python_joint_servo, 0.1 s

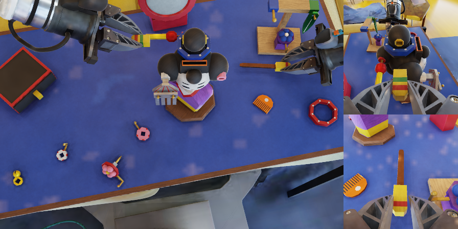R joints -46 -33 29 -47 37 -20 75, 438 -305 251, 15 75 -65, 98 -20 0, 17. L joints -11 -46 32 -76 -72 -8 -64, 449 41 439, -12 -81 -57, -99 14 1, 17. Camera 78 31 1036, 34 -5 -94, -15 -99 0
right.servo_j([-0.799, -0.584, 0.503, -0.817, 0.645, -0.355, 1.316])
right.gripper.move(0.017)
left.servo_j([-0.199, -0.802, 0.564, -1.319, -1.251, -0.132, -1.110])
left.gripper.move(0.017)

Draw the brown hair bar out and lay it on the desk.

right.servo_j([-0.800, -0.615, 0.496, -0.768, 0.635, -0.378, 1.316])
right.gripper.move(0.003)
left.gripper.move(0.000)
